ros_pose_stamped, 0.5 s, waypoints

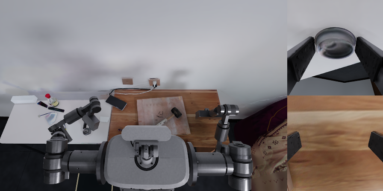R 397 -425 55, 26 1 -97, -2 -100 -1, 94. L 302 461 13, -36 35 -87, -70 -71 0, 55. Camera -123 -4 1251, 51 3 -86, 2 -100 -2
right_pose: {position: {x: 0.3970, y: -0.4252, z: 0.0552}, orientation: {x: -0.992, y: 0.008, z: -0.130, w: 0.005}}
right_gripper: {position: 0.0937}
left_pose: {position: {x: 0.3022, y: 0.4613, z: 0.0127}, orientation: {x: -0.894, y: 0.367, z: 0.239, w: 0.096}}
left_gripper: {position: 0.0550}

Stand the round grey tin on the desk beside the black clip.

right_pose: {position: {x: 0.3970, y: -0.4252, z: 0.0553}, orientation: {x: -0.992, y: 0.008, z: -0.129, w: 0.005}}
left_pose: {position: {x: 0.3021, y: 0.4612, z: 0.0289}, orientation: {x: -0.894, y: 0.368, z: 0.239, w: 0.096}}
left_gripper: {position: 0.0143}
